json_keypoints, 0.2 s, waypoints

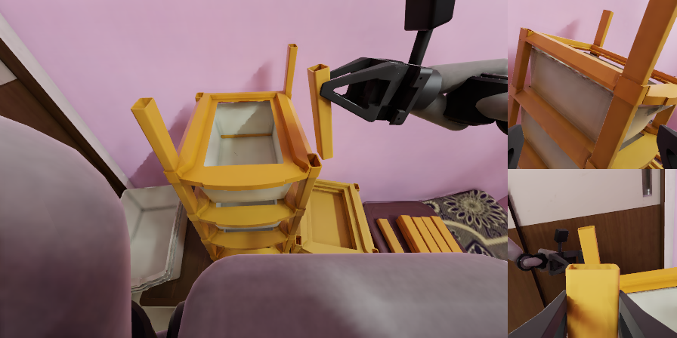R 312 -37 622, -2 100 7, 99 3 -16, 32. L 239 333 475, 73 -67 14, -67 -68 29, 89. Base. Camera 64 59 721, 69 1 -72, 0 -100 -1
{"right": {"points": [314.2, -156.7, 614.0, 286.4, -37.7, 626.1, 338.0, -36.3, 617.5]}, "left": {"points": [151.2, 413.4, 458.3, 202.2, 296.3, 491.3, 276.0, 370.6, 459.4]}, "base": [0.0, 0.0, 0.000]}

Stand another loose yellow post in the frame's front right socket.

{"right": {"points": [313.4, -152.9, 611.7, 290.9, -33.8, 622.9, 331.9, -32.6, 616.1]}, "left": {"points": [151.1, 413.5, 458.3, 202.0, 296.3, 491.4, 275.9, 370.9, 459.3]}}
